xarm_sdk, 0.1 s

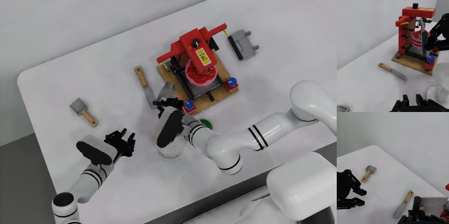R 413 133 174, 69 14 -71, 51 -80 33, 13. L 394 257 112, 44 -63 -64, -82 -57 0, 20. Camera 124 261 1420, 21 -10 -97, -44 -90 0
right.set_servo_cartesian([412.5, 133.4, 174.2, 155.1, -38.1, 48.6])
right.set_gripper_position(167)
left.set_servo_cartesian([394.0, 256.6, 111.9, 179.6, -49.9, -54.8])
left.set_gripper_position(272)

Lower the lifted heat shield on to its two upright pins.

right.set_servo_cartesian([455.9, 124.8, 145.5, 170.8, -51.5, 32.0])
right.set_gripper_position(0)
left.set_servo_cartesian([394.1, 256.4, 112.0, 179.6, -50.0, -54.8])
left.set_gripper_position(271)
